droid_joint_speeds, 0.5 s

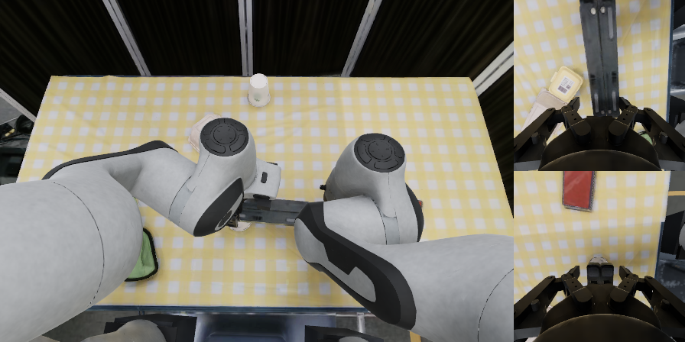R joints 15 -16 -4 -166 -2 151 60, 333 -178 112, -1 0 -100, -100 2 1, 81. L joints -12 -5 -20 -155 -4 151 23, 348 37 113, 1 -1 -100, -99 12 -1, 81. Camera 128 -24 841, 38 3 -92, 7 -100 -1

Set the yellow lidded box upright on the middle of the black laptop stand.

[-0.36, -0.44, -0.29, 0.01, -0.23, -0.45, -0.44, 0.01, 0.03, 0.35, 0.08, 0.58, 0.21, -0.26, 1.02, 0.00]
